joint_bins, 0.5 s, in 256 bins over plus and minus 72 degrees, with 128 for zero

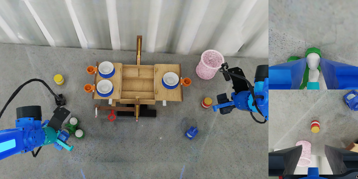R joints -11 107 69 -29 -13 -25, 416 -302 149, 41 11 -91, -26 97 0, 48. L joints 10 111 43 -5 14 39, 328 256 30, 30 -20 -93, 52 85 -1, 27. Camera 145 4 802, 42 0 -91, 1 -100 1

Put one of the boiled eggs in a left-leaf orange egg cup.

128 128 128 128 128 128 150 128 123 129 122 128 128 67
